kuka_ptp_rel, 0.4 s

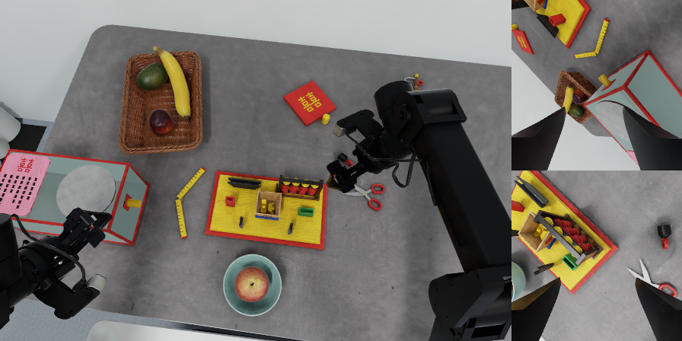R joints 13 127 122 -82 -19 -26, 415 -155 131, -5 33 -94, 62 -73 -29, 83. L joints 8 47 53 -57 16 139, 234 289 211, 62 -17 -77, -51 66 -55, 62. Camera 144 5 765, 38 4 -92, 11 -99 0

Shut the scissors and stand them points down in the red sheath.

R: PTP_REL {A1 -5.77, A2 -1.09, A3 -6.29, A4 4.25, A5 -2.96, A6 -14.43}
R: GRIP(83.7)
